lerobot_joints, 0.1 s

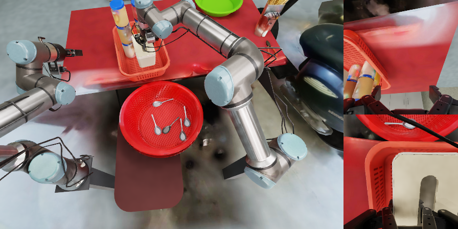R joints 124 -41 44 -106 -96 23, 659 77 202, 25 5 -97, -19 98 0, 42. L joints 62 -104 130 -158 -75 -16, 536 448 292, 70 -7 -71, 10 100 0, 88. Camera -154 3 928, 44 -2 -90, -8 -100 -1
{"right_j1.pos": 124.4, "right_j2.pos": -41.4, "right_j3.pos": 44.1, "right_j4.pos": -106.1, "right_j5.pos": -95.9, "right_j6.pos": 22.6, "right_grip.pos": 49, "left_j1.pos": 62.2, "left_j2.pos": -104.0, "left_j3.pos": 129.6, "left_j4.pos": -158.3, "left_j5.pos": -74.5, "left_j6.pos": -16.2, "left_grip.pos": 100}

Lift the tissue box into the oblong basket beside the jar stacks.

{"right_j1.pos": 124.1, "right_j2.pos": -39.4, "right_j3.pos": 44.8, "right_j4.pos": -108.8, "right_j5.pos": -95.9, "right_j6.pos": 22.4, "right_grip.pos": 2, "left_j1.pos": 62.2, "left_j2.pos": -104.0, "left_j3.pos": 129.6, "left_j4.pos": -158.3, "left_j5.pos": -74.5, "left_j6.pos": -16.2, "left_grip.pos": 100}
